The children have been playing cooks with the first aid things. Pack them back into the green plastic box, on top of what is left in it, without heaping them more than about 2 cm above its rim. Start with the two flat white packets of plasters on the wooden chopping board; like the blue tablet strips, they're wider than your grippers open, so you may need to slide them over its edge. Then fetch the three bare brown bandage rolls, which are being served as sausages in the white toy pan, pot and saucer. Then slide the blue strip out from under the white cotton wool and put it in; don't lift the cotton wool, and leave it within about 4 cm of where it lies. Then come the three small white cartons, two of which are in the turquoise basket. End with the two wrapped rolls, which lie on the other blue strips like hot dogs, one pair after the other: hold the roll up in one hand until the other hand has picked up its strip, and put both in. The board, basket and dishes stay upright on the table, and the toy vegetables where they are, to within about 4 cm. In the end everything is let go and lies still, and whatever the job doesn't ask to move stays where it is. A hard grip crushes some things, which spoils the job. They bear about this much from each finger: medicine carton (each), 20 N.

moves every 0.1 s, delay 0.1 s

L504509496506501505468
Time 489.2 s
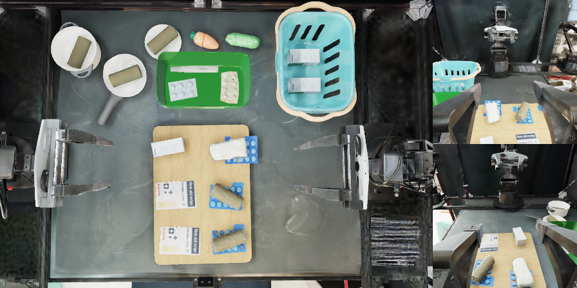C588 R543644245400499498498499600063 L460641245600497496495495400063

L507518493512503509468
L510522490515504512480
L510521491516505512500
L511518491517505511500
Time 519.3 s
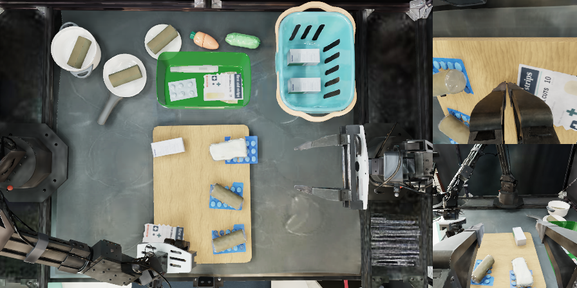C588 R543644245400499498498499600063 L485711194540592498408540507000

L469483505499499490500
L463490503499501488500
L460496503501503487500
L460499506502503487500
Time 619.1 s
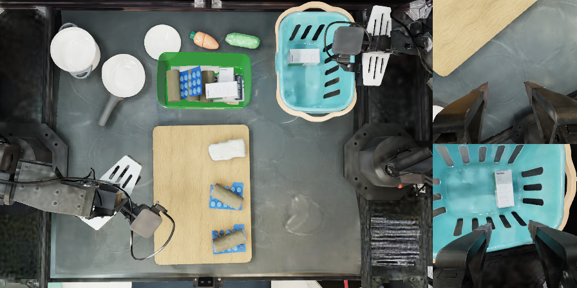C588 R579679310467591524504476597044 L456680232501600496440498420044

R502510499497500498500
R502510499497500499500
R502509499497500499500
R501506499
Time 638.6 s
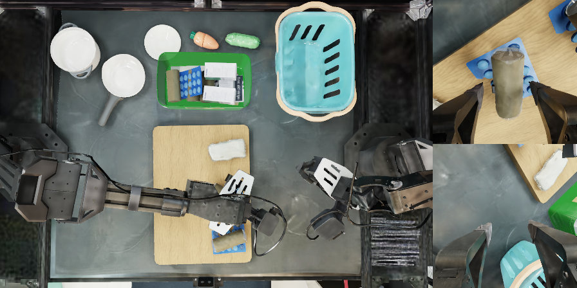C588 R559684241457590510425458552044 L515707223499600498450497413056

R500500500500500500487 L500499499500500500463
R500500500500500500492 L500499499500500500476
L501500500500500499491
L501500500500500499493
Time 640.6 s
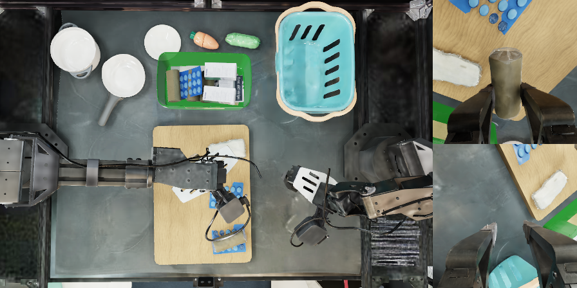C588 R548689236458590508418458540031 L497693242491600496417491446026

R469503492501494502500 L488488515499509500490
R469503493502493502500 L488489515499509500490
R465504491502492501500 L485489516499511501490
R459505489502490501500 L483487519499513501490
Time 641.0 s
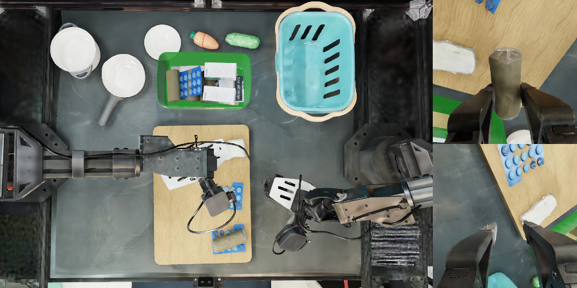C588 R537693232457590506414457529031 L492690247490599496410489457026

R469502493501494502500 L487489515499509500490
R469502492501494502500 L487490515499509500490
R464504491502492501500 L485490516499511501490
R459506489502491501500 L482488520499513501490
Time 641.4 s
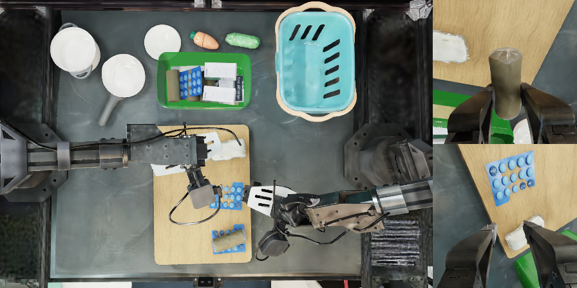C588 R526696229458590505411458518031 L487688253488599497406487470026

R470502493501494502500 L487491515499509501490
R473503494501494502500 L485491516499510501490
R474505494501493502500 L483490517498512501490
R473506495501493502500 L482489519499512501490
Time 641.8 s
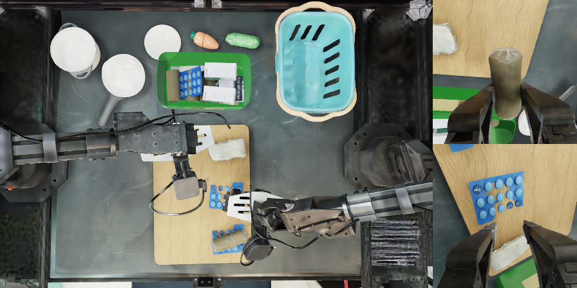C588 R517701226458591503410458508031 L482685259486599497402486484026

R480501497500496502500 L487492514499507501490
R488496499 L489494510499506501490
R493492501 L490495509499507501490
R495492501499501503500 L490494509499507501490
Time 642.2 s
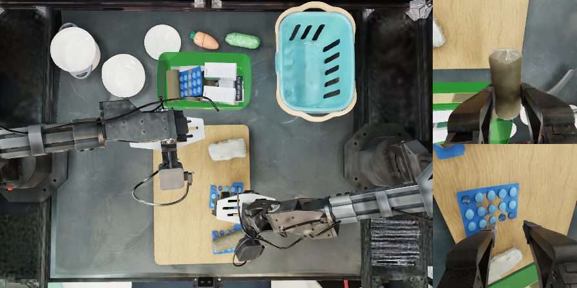C588 R514703224458591502409458503031 L478683264485599498401485493026

R495492501499501503500 L491495509500505500490
R495492501 L492496508500505500490
R496492501 L493496507499505500490
R496493501 L493496507499504501490
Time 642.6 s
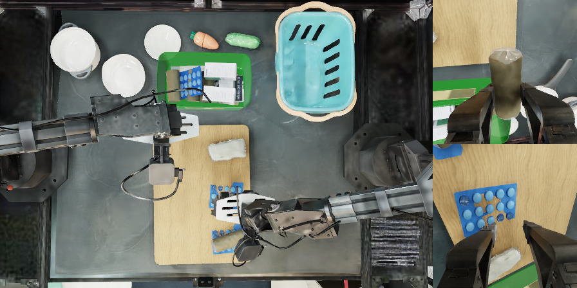C588 R513702225457590502410457503031 L475681266485599499401485500026

R498494501 L493496507499504501490
R499496500 L494497504499503501490
R499497500 L496498503
L498498501
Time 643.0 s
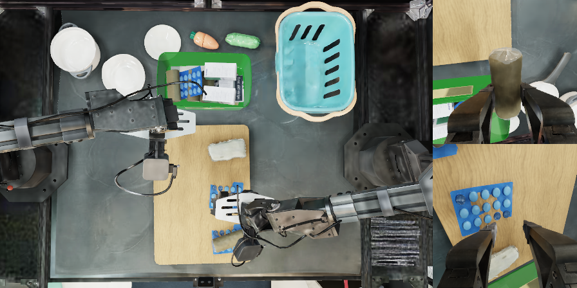C588 R513701225456590502410456504031 L474681268484599499401484503026

L498499501
L498499500
hold
hold
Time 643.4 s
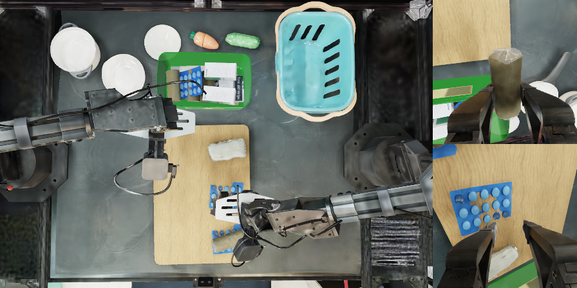C588 R512701225456590502410456504031 L474681268484599499401484503026

hold
hold
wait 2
R487506501500501500469
R474511503500502500469
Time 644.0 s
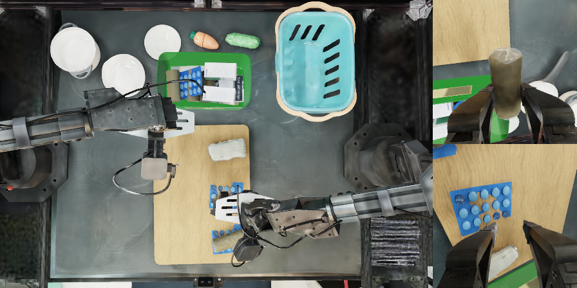C588 R511700225455589502411455505018 L473680268484599498401484503026

R472524503500502499483
R477533503
R487530501
R495524501
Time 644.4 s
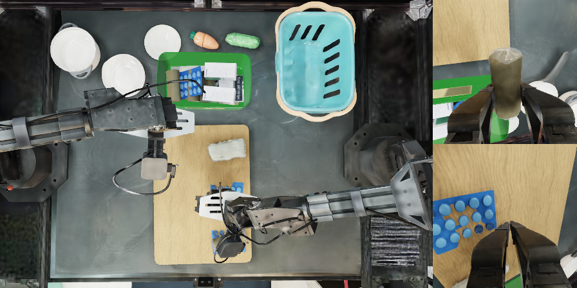C588 R502708226455589502411455506000 L473680268484599498401484503026

R499519500
R501519500
R502519501
R504521501
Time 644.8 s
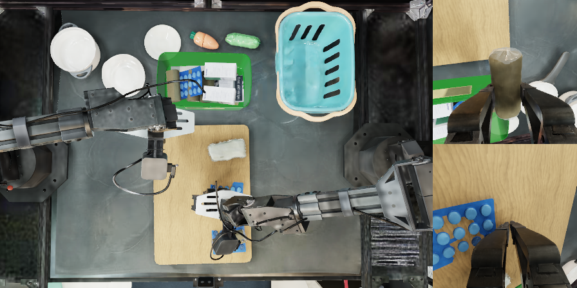C588 R501712225454589502411454506000 L473680268484599498401484503026

R510517501
R515514501501501497500
R520514501501501496500
R524514500501501495500
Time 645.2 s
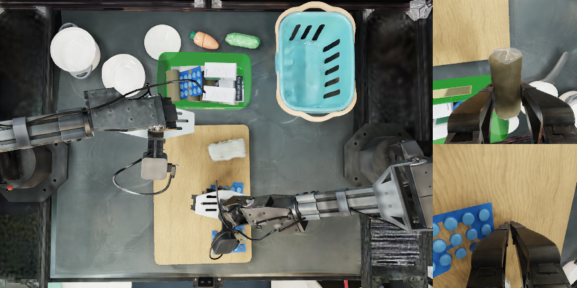C588 R501712225452588502412452507000 L473680268484599498401484503026

R525514500501500495500
R526514499501500495500
R527514498501500495500
R527514498501500495500
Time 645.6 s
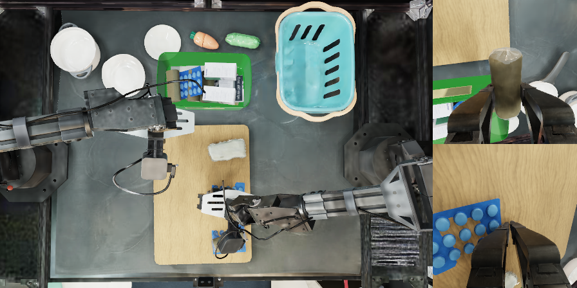C588 R505712225452588502412452508000 L473680268484599498401484503026

R527514497501499496500
R527514497501499496500
R526514498501499495500
R526514498501500495500
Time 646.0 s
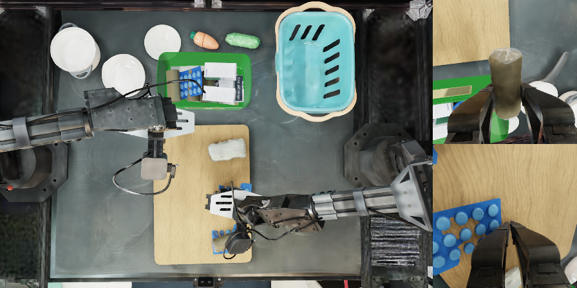C588 R509712225452588502413452508000 L473680268484599498401484503026

R526514497501500495500
R527514497502499495500
R521501498502499495500
R515488499501499495500
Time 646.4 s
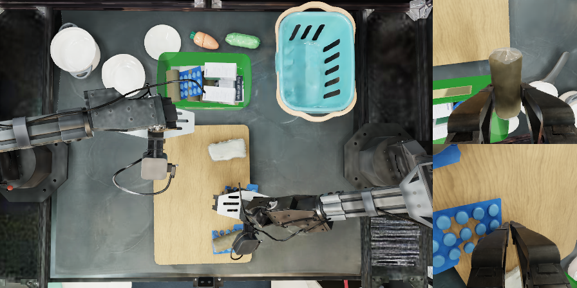C588 R514712225453588502412453508000 L473680268484599498401484503026

R524487498502500502500
R533489495501500511500
R531497493502498510500
R534503493503495510500
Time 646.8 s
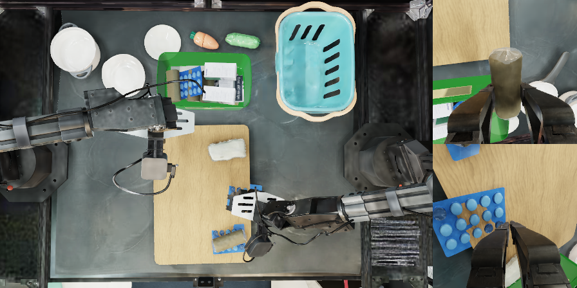C588 R521707224446584504417446510000 L473680268484599498401484503026

R536507497504497510500
R536507495504495510500
R528507495505493507500
R524507498505495505500
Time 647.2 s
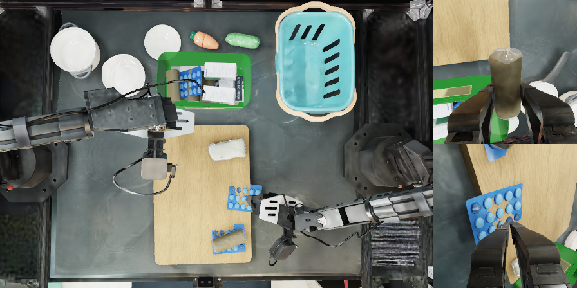C588 R531707222435576504425435511000 L473680268484599498401484503026

R522507501505497504500
R520507500504497504500
R518508501504498503500
R516508501503498502500
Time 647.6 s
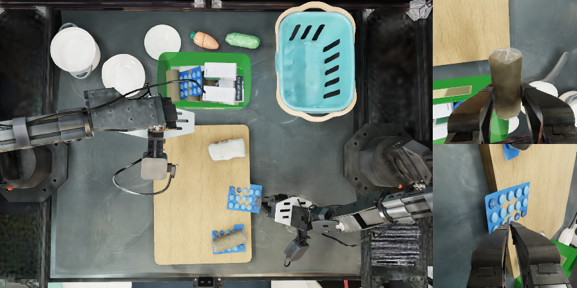C588 R535707221430571504429430509000 L473680268484599498401484503026

R515507502503498502500
R515507502503499502500
R515507502503499502500
R513507501503499501500
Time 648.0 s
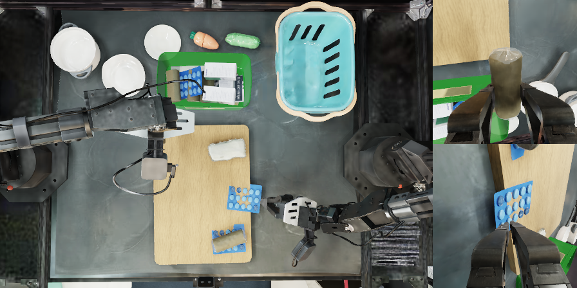C588 R538707221427568504432427508000 L473680268484599498401484503026

R509507503
R507506504
R507507504
R507507503
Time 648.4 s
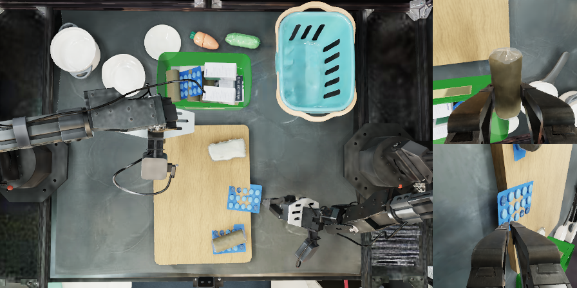C588 R539707221426567504433426507000 L473680268484599498401484503026

R507507503
R505506503
R503505502
R502504501
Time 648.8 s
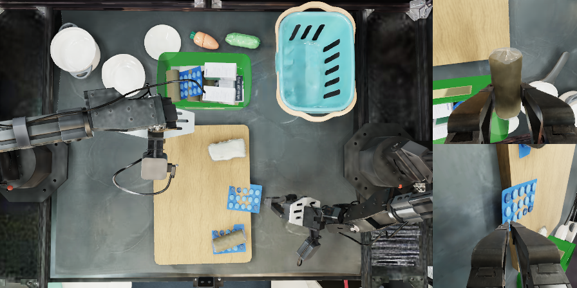C588 R541709222427568505432427506000 L473680268484599498401484503026

R501502501
hold
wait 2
R500508499500503500533
R499515498500506500533
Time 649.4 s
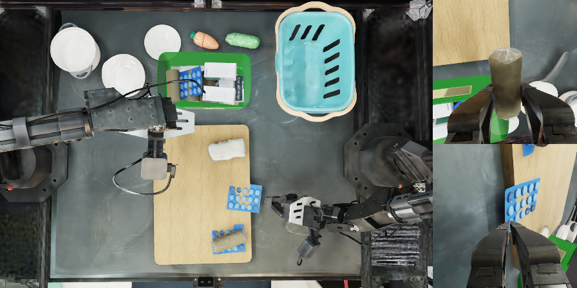C588 R541710222427568506432427507009 L473680268484599498401484503026

R498512498500504500524
R490505497500502501506
R486501498
R484501500499502501500
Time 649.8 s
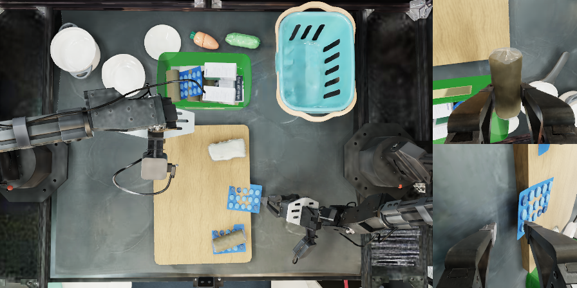C588 R540714221428569509432427508032 L473680268484599498401484503026

R488500502
R490500502
R491500502
R489500502
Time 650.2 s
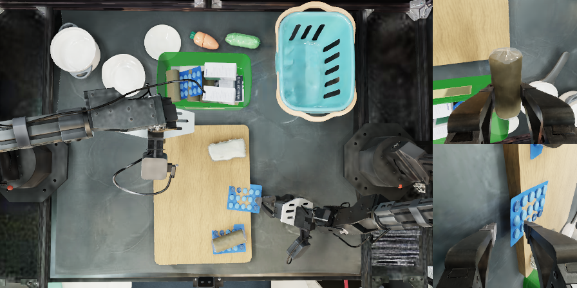C588 R537714221427568509432427509032 L473680268484599498401484503026

R488500502
R489500502
R492500502
R494499502
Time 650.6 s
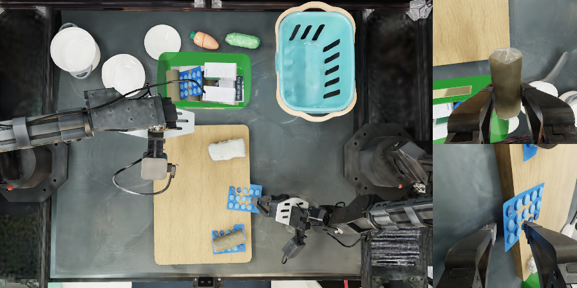C588 R534714222427568509433427509032 L473680268484599498401484503026

R496500502
R497500501
R497500502
R497500502
R497500501
R497500501
R497500501500501500468
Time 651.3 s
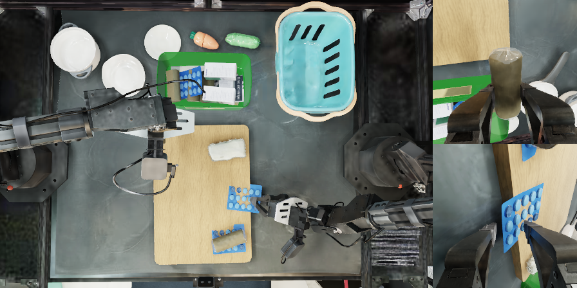C588 R534714222427568509432427509032 L473680268484599498401484503026

R497500501500501500468
R496498501500501501481
R499500501499501500485
R499500501499501500485
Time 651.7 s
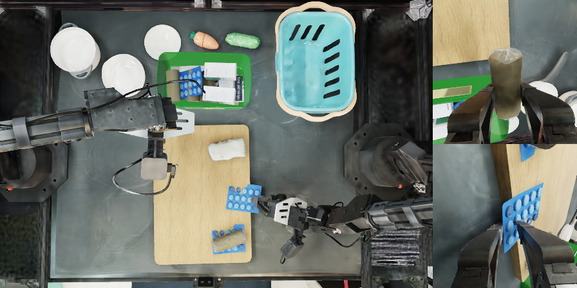C588 R534714222427568510433427509016 L473680268484599498401484503026

R499500501499501500485
R498492501
R497484501
R496474501
R495469501499501501487
R494461501498501501490
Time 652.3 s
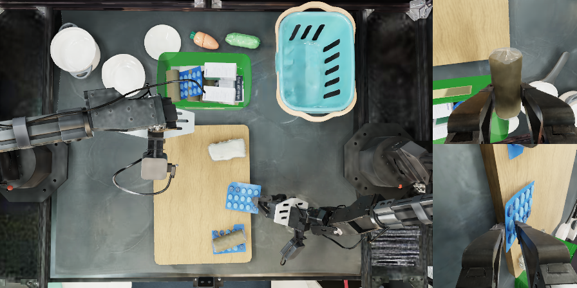C588 R533707223428568510432427508008 L473680268484599498401484503026

R493456500498501501493
R493453500497502501500
R492452499497502502500
R494467498497502502500
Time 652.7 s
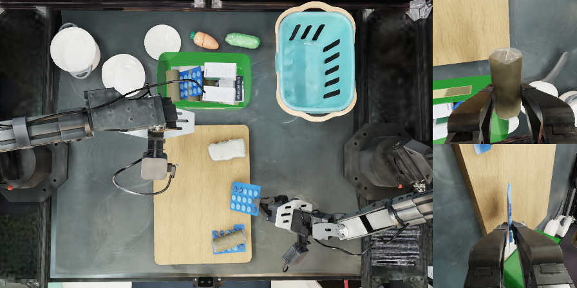C588 R531694223429569511431428508003 L473680268484599498401484503026

R496482498498502502500
R497491498
R497492498
R497492497
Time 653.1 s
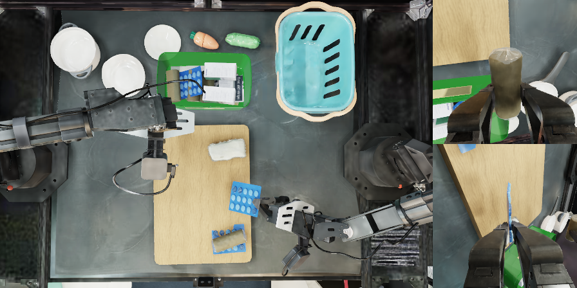C588 R531691224429569511432428510003 L473680268484599498401484503026

R497492497
R498494498
R499497498
R500498498
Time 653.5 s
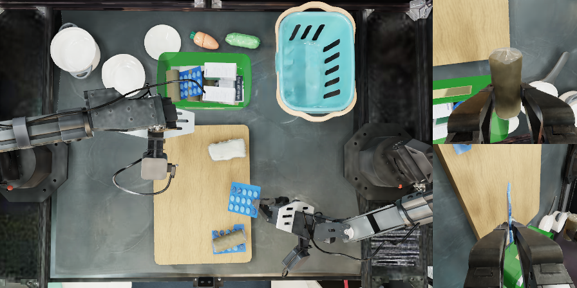C588 R530689224428568511433427511003 L473680268484599498401484503026

R500499498
hold
hold
hold
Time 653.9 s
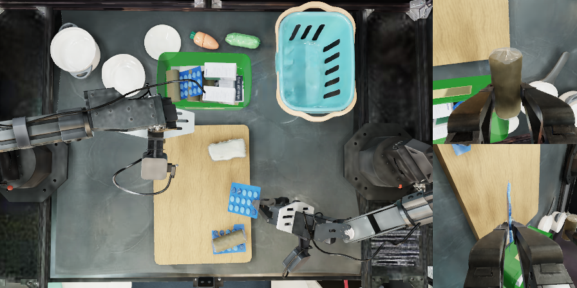C588 R530689223427568511433427510003 L473680268484599498401484503026

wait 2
L505499514500500499490
L510498528
L512499530
L513500534501499499490
L515500536501500498490
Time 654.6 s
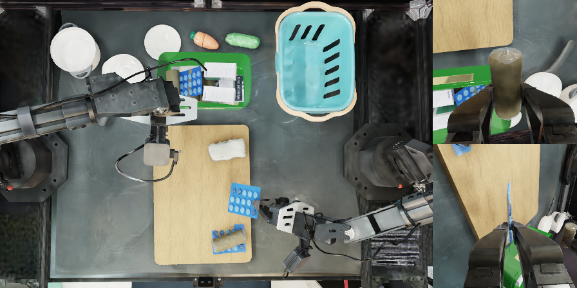C588 R530689223427568511433427510003 L476680277485599498401485504026

L517500540
L512500532500499498490
L511509529
L513518529500500497490
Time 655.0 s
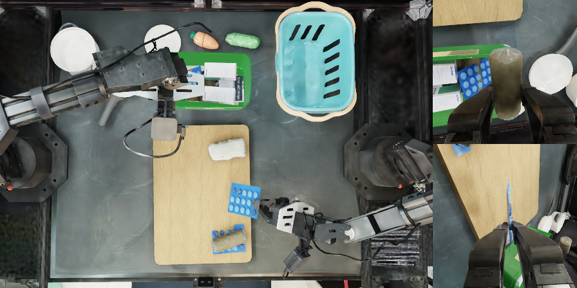C588 R530689223427568511433427510003 L479680288487599498401487503026

L515524532500500497490
L510516524
L507521513
L505526505500500498490
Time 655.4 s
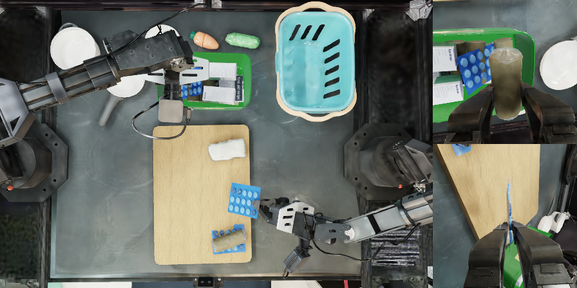C588 R530689223427568511433427510003 L482687297489599499401489503026

L504529502
L501528500
L499521500
L499518500
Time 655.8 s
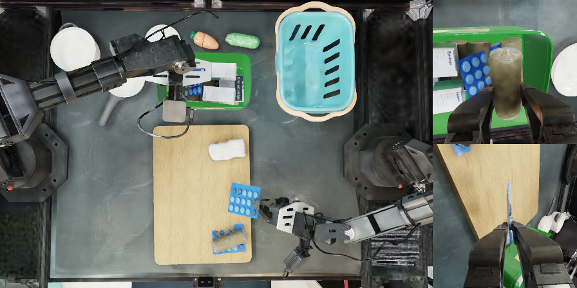C588 R530689223427568511433427510003 L484695297491600499400491503026

L499516500
L498516500
L498514500
L498513500
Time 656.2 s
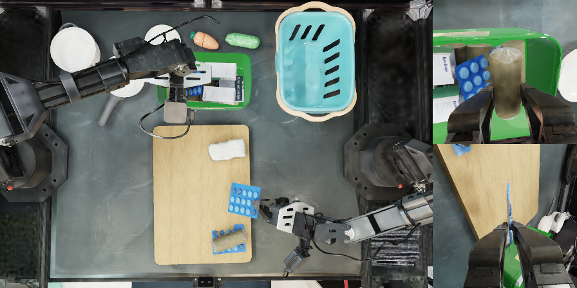C588 R530689223427568511433427510003 L484699297491600499400491503026

L498513500
L498514500
L498511500
L498508500
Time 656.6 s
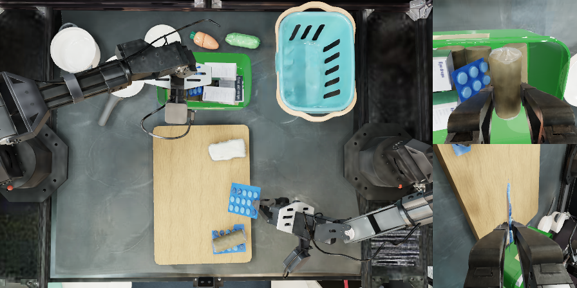C588 R530689223427568511433427510003 L484702297491600499400491503026

L498506500
L498505500
L498505500
L498505500
L498503500
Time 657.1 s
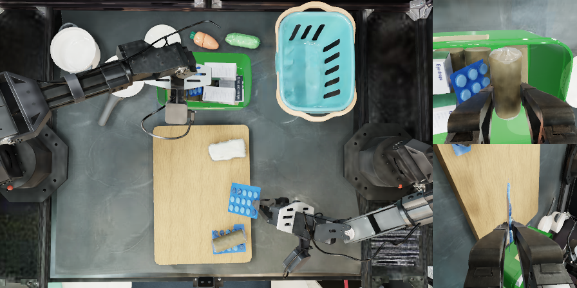C588 R530689223427568511433427510003 L484702297491600499400491503026

L498502500
hold
hold
hold
R499495515500499499498 L500500500500500499514
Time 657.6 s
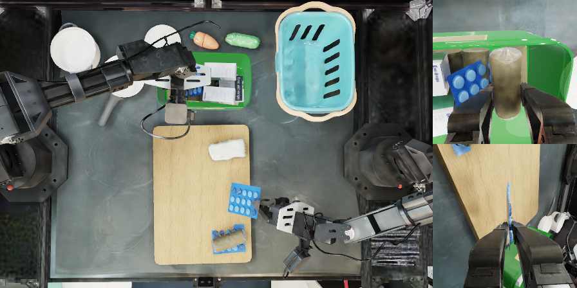C588 R530689223427568511433427510003 L483703297490600499401490503026

R497490528 L500500500500500499512
R497489536499500499498 L500500500500500500508
R499491539499500498498
R501491539
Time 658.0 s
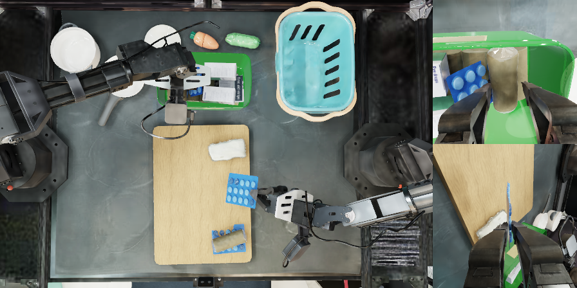C588 R528684233428568509432427506003 L483703297491600498400491503037

R501491541498500498498
R501495529497501498498
R500494528497501499498 L501489501
R498491529498499499498 L502479501
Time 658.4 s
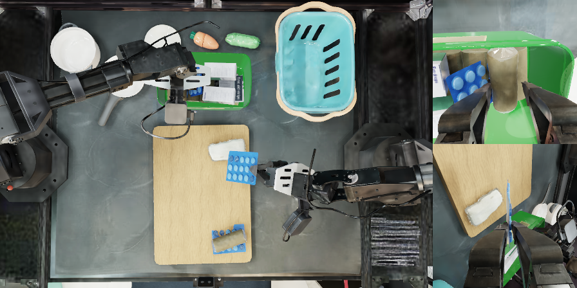C588 R529682244429571508430429504003 L483703297490599498401490503037

R496486539497501499498 L504471501
R496489529496503500498 L505474502
R497489527495503500498 L503470495501495496500
R496488529497500500498 L501465488501491496500
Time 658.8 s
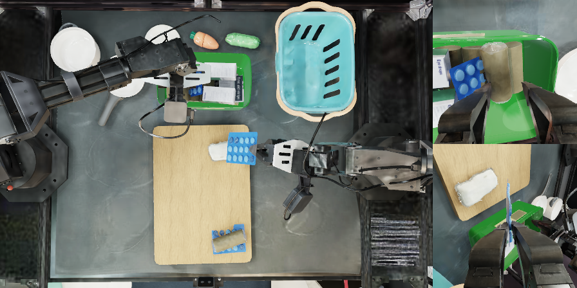C588 R528678255431572506428430502003 L483697297488599497401489501037

R496486539497501500498 L499460483501488496500
R497490529497502500498 L500470485500492497500
R497492528497501499498 L498479476500492497500
R495490529 L494486467500491496500
